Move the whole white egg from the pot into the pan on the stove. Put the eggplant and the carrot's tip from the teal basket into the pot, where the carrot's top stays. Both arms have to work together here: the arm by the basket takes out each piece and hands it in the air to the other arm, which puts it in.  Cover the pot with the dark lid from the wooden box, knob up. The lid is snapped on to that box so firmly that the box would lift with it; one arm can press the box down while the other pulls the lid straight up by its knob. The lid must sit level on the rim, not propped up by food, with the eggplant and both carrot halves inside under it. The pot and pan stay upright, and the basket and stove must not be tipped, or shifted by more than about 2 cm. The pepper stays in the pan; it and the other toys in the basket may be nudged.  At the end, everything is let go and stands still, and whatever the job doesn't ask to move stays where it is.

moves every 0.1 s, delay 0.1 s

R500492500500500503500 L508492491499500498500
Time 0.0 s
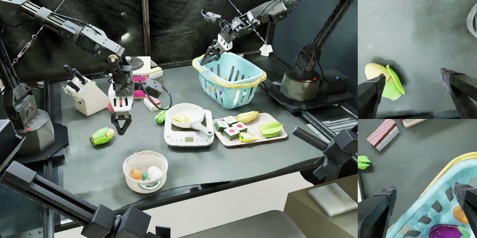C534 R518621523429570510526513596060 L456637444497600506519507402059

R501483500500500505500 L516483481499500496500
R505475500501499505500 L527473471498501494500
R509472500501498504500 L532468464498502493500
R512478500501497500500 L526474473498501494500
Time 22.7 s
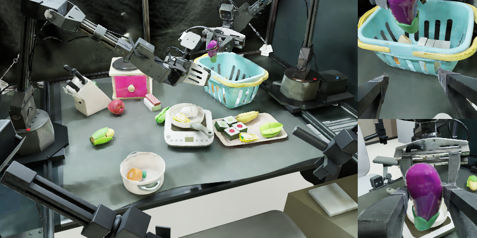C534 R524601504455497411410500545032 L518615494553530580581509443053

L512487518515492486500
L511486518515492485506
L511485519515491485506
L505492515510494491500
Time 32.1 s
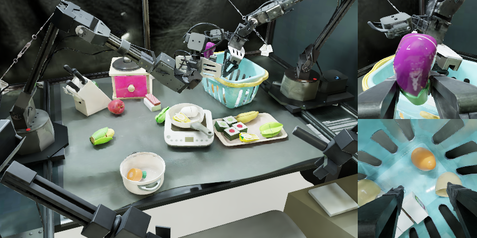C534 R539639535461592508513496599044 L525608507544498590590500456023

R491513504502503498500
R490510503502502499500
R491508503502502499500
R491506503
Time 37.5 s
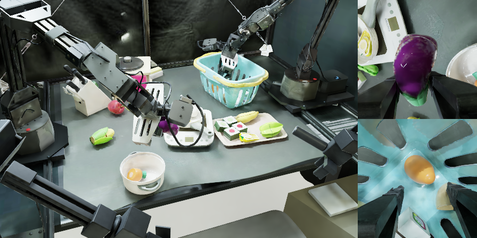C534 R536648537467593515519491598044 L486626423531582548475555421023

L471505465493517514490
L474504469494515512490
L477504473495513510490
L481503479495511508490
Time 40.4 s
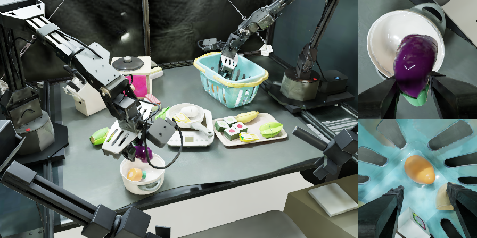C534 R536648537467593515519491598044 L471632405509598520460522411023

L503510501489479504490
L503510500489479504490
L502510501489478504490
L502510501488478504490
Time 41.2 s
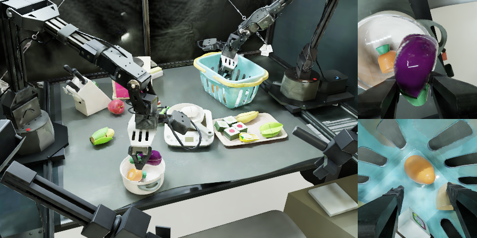C534 R536648537467593515519491598044 L474638403496600493508493401023

R496512499 L497510503493485504490
R495515498 L497509502495488504490
R494516497 L497509502495489504490
R497511497 L497508503496492503490
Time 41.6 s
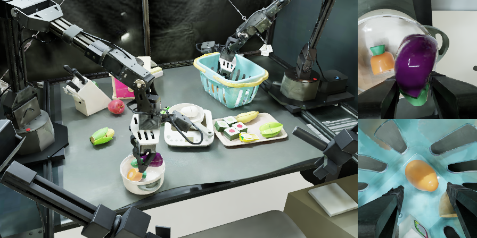C534 R534651537466593515520491598044 L475641403495599484524486404023

R496511497 L497510503495490504490
R496513497 L497512503494487505490
R494514497 L497513503494485505490
R497509497 L497514503493485504490
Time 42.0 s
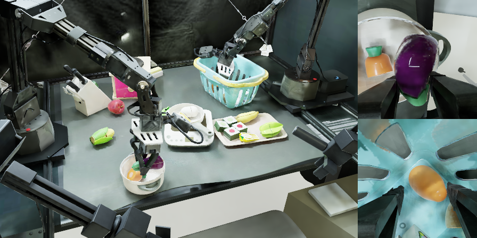C534 R533655537467593515520491598044 L475644403495597477536480409023

R499504498 L497517503493485504490
L497517503493486504490
R500499499 L497518503496490504490
L496519503498494503490
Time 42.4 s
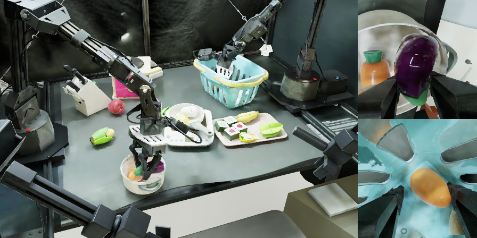C534 R532657536467593515520491598044 L476649403496595468551474418023

L496517503499497502490
R500499499500499500468 L495514503
R500499500500499500468 L495513504
R500499500500500500479 L495509504500499502514
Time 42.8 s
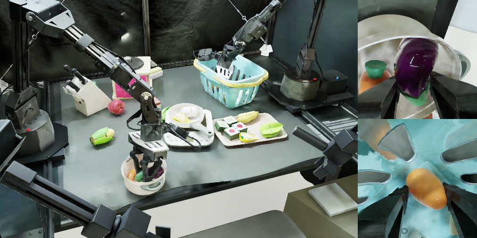C534 R532657536467593515519491598034 L476653403496594467552474419023

R500499500500500500480 L496506504500499502509
R500499500500500500481 L495504504500499502506
R499499500500500500481 L496503504
L496503504
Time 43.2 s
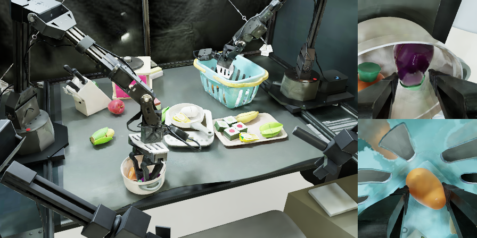C534 R533657536467593515519491598032 L476654403496594467553474419032

L496503504
L495503504
L496503504
L496503503
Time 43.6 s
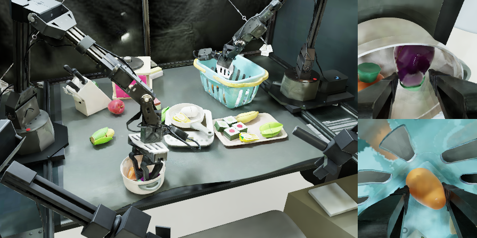C534 R532657536467593515519491598032 L475654403496594467554474420032

L497502503
R504486501 L499487505503499499500
R509472502 L500472509505497497500
R509464501497501501490 L502462511510494493500
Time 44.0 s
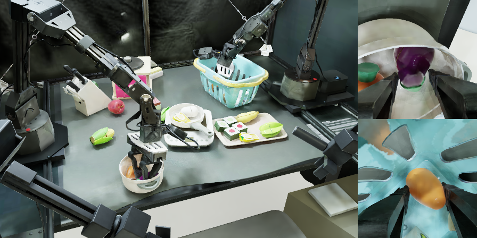C534 R533654536467593515518491598032 L474653405495595469554476420032

R509464501495502501490 L505457510514492489500
R507464500492503501490 L510456517516493487500
R505463499490503501490 L514456524517493487500
R502463494488504501490 L521454534517492487506
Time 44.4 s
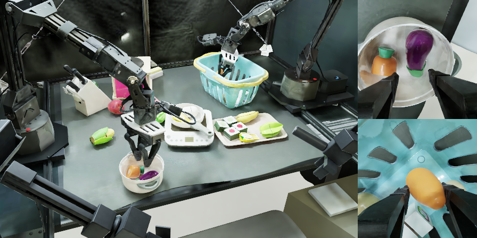C534 R536641535466594509517497599032 L476641412507599486561485422032

R499463490487504501490 L526451540517492486506
R494462483485503502490 L528451543518492485507
R490462478482503502490 L529451547518490486500
R485462472480504502490 L529450547518490486506
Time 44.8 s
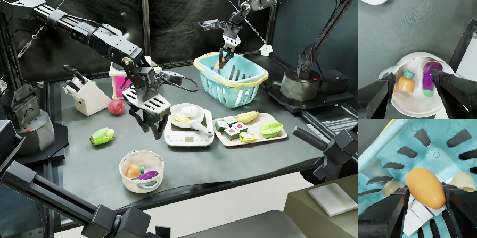C534 R535628530465593494519513597032 L482628427519598510568494427039

R482462467478504502490 L528450547517490486500
R478462463477503503490 L527450546517491485506
R477463461476503502490 L527450546517491485500
R477464460476503502490 L526449546517491486506
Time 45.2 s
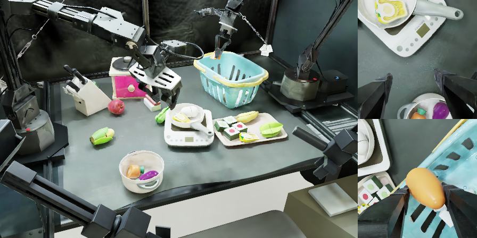C534 R529614518461588472521538590032 L491615443529590533575500434046

R478463459476503502490 L526450545517490486500
R477463458476502502490 L526452546517490486506
R476462459476502503490 L526453546518490487500
R484475473484502502490 L519467530512494490500
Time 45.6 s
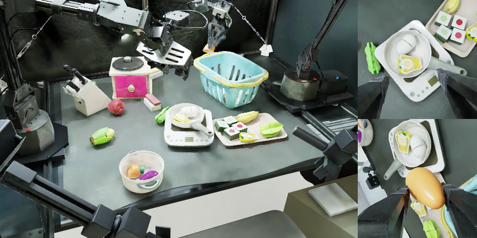C534 R521602504458575450523563575032 L498601460536576554582502443052

R492488488492501501490 L511480513505497494500
R497497497497501500490 L506488503502499496500
R498498499 L505491499501500497500
R498499500 L505491499
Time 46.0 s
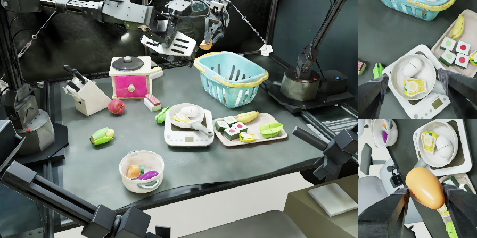C534 R519597499456570443523570568032 L501596466537570561584502446053

R498500500 L505492499
L504493499
L502496499
L501498498
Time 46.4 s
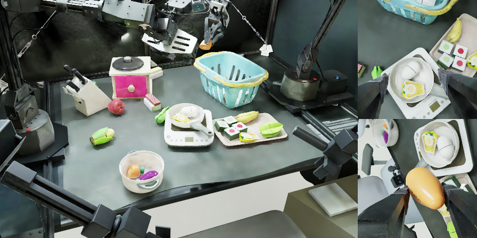C534 R519597499456569442523570567032 L502594466538569561584501446053

hold
hold
R492486486492500501490 L508486516506496496500
R484473472484501502490 L515472532512493492500
R482468463480501502490 L517467541515491491506
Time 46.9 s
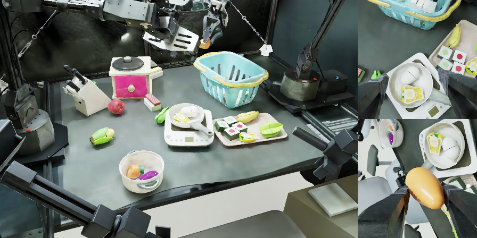C534 R516593495455564437523576560031 L505590469540563567586500449053

R482467462479501502490 L517467545515491491506
R489478475487501502490 L510479531509494494500
R495490489494500501490 L503490516504497498500
R499497497 L501497506
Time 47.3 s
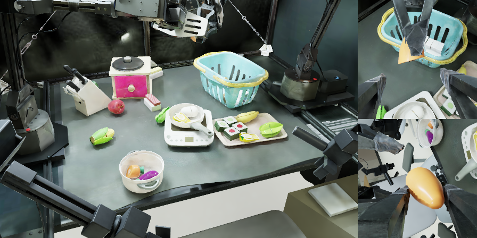C534 R511585486453551428522586546031 L509582480539551577590499455058

L500499503
L499500503
L499499503
L499499503
L499499502
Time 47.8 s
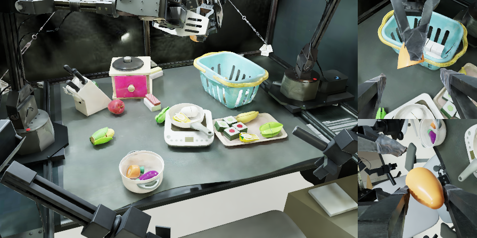C534 R511585486453550427523586545031 L509581480539551577590499456058

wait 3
R499498498 L500501502
R499497496 L502503504
R498498495 L502503505
R498498495 L503504504
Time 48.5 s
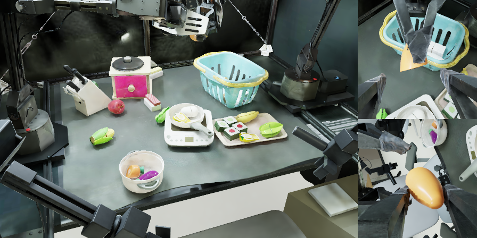C534 R511584485453550427522586545031 L509582481538551577590499456058

R498499495 L503503504
R498499495 L503504502
R498499495 L503504503
R499500495 L503502502
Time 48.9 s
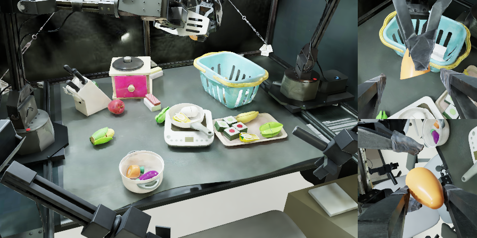C534 R510583484453550427521587545031 L510582483538551577590499456058

R499500496 L502502502
R499499496 L502503502
R498499496 L503503502
R498499495 L503504503
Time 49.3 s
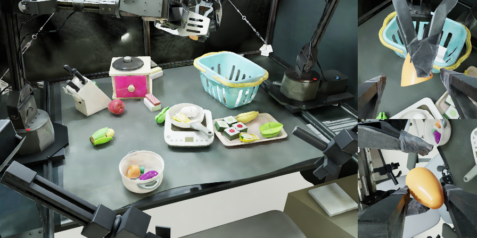C534 R510582483453550427521587545031 L510583484538551577590499456058

R498499495 L503505504
R498499495 L503505503
R499499497 L502503501
R499500498
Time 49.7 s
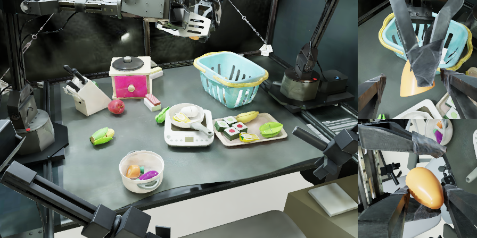C534 R509581482453550427521587545031 L511584485538551577590499456058

hold
hold
hold
L501501500500500500460
L500499500500500499460
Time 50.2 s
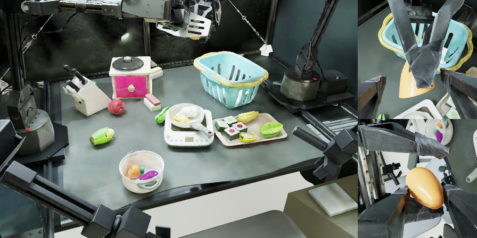C534 R509581481453550427522586545031 L511584485538551577590499456052

L500500500500500499464
R501501499 L500500500500500500482
R501501499 L499500500500500500484
L499499500500500500484
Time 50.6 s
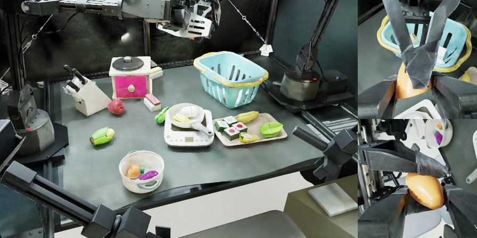C534 R508581482453550428522586545031 L512584485539551577590499456026

L499500500500499500484
hold
hold
R501501499
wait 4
R501500499500500500514
R501500499500500500513
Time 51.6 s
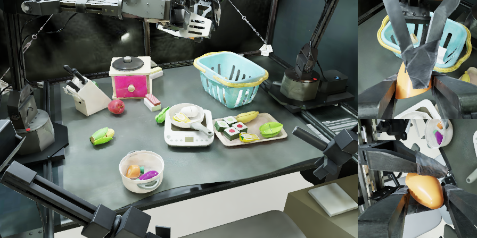C534 R508581481453550427522587545032 L512584485538551577590499456026

R501501500501500500510
R500500502
R499500502
R499499502
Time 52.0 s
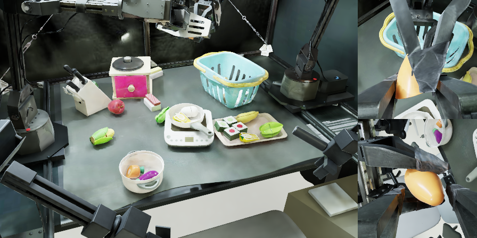C534 R509582481453550427522586546043 L511584485537551577590499457026

hold
hold
R506494514
R511487526501501501500
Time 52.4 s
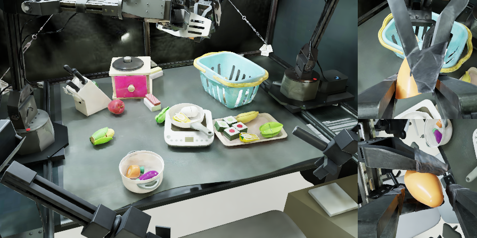C534 R509582481454550427522586546043 L511584485538551577590499456026

R509490525
R502502528506503502493
R496511532511503503493
R494515539513504504495
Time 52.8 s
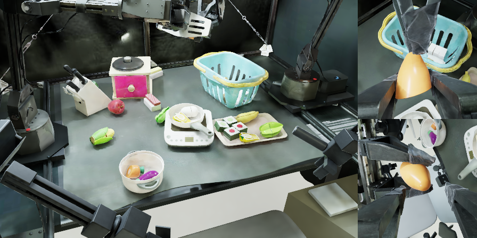C534 R512580489452553430521584549039 L511584485538551577590499456026

R492518541514505505492
R491520541515506505492
R491520538514505505500
R490521539514505504492
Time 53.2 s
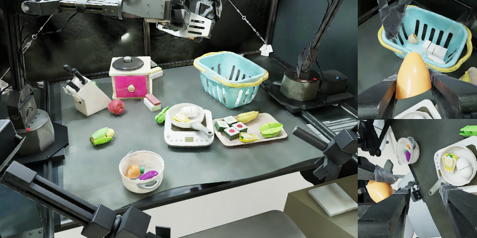C534 R509587504444562444519575564029 L511584485538551577590499456026

R490521540514506504493
R490523540514506504500
R490523539514505504492
R490523540515505503492
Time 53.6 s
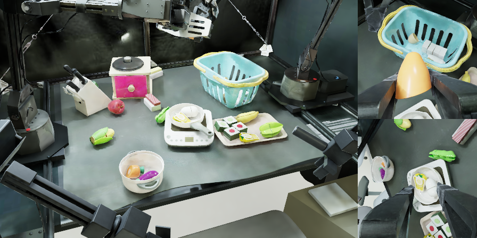C534 R506592515438566457519565573021 L511584485538551577590499456026

R490524540514506503500
R490523540514506504494
R491522539514505503494
R492520535512505503500
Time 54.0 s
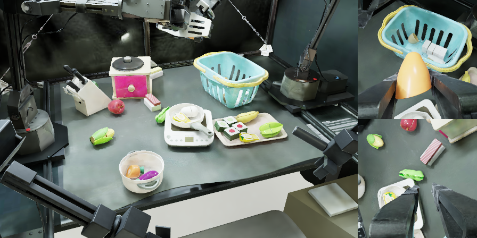C534 R503599528432569473520553583011 L511584485538551577590499456026

R494516528509504502500
R496513523507504502500
R496512520507503501500
R496510518506503501500
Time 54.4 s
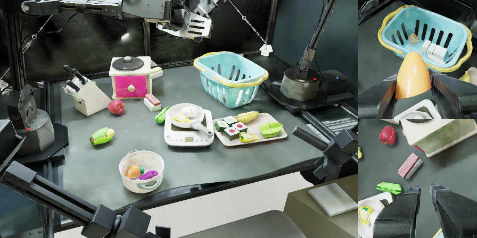C534 R501604537429569483522544587009 L511584485538551577590499456026

R497510516505502501500
R498509514504502501500
R498508512503502500500
R498507512502502500500
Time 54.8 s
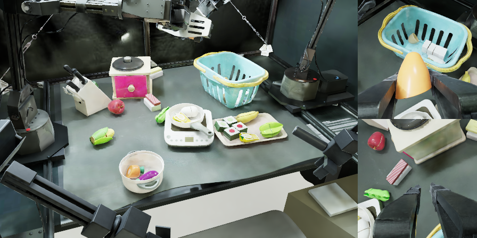C534 R499606541428568489523539589009 L511584485538551577590499456026

R499507512503502500500
R499508512503502500500
R499506508
R500504506
